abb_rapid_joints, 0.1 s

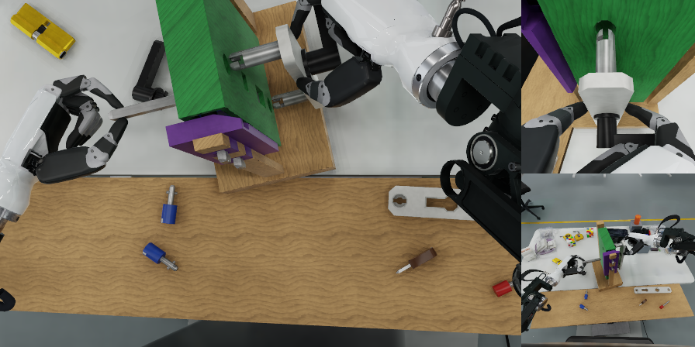R joints 84 -32 -15 75 -33 3 4, 468 -51 255, -23 71 -67, 95 31 1, 37, tips -3 106 205, -4 164 211, -13 120 143, -34 125 144, -52 130 146. L joints 3 16 -73 -100 78 -3 7, 403 132 226, 30 -95 -11, 95 30 1, 9, tips 11 121 203, 12 151 207, 20 119 144, 41 125 145, 59 131 146. Camera 317 -162 859, 6 22 -97, 12 -97 -21
T_ROB_R: MoveAbsJ [84.3,-31.7,-15.0,75.0,-33.4,3.3,4.5], vmax, fine, tool0;
T_ROB_R: g_MoveTo 37.0;
T_ROB_R: Set_thumb [-3.0,106.1,205.0];
T_ROB_R: Set_index [-4.0,163.6,211.5];
T_ROB_R: Set_middle [-12.8,120.2,143.4];
T_ROB_R: Set_ring [-33.8,124.5,144.4];
T_ROB_R: Set_little [-51.9,130.4,146.2];
T_ROB_L: MoveAbsJ [3.4,16.1,-72.7,-100.4,77.9,-3.0,7.2], vmax, fine, tool0;
T_ROB_L: g_MoveTo 9.1;
T_ROB_L: Set_thumb [10.8,120.6,203.4];
T_ROB_L: Set_index [12.0,151.1,207.0];
T_ROB_L: Set_middle [20.2,119.3,144.0];
T_ROB_L: Set_ring [40.6,125.4,144.9];
T_ROB_L: Set_little [58.5,130.7,145.6];

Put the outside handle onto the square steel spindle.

T_ROB_R: MoveAbsJ [84.5,-31.7,-14.9,76.0,-33.0,2.4,3.4], vmax, fine, tool0;
T_ROB_R: g_MoveTo 0.0;
T_ROB_R: Set_thumb [-3.0,105.3,205.1];
T_ROB_L: g_MoveTo 0.0;
T_ROB_L: Set_thumb [10.8,119.8,203.6];
T_ROB_L: Set_index [12.0,151.7,207.3];
T_ROB_L: Set_middle [20.2,119.3,143.8];
